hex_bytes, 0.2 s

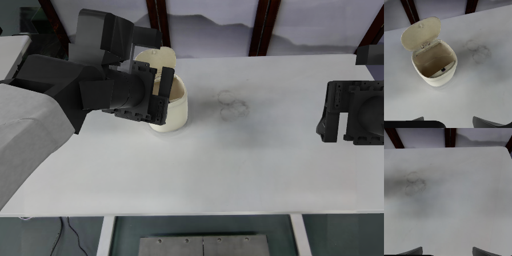R 272 393 274, 0 68 73, 100 1 -1, 74. L -105 391 327, 20 72 67, 96 0 -29, 74. Camera 621, -2 81 59, 100 3 0

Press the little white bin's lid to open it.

8008008008008008000007FD7FA802800800800000
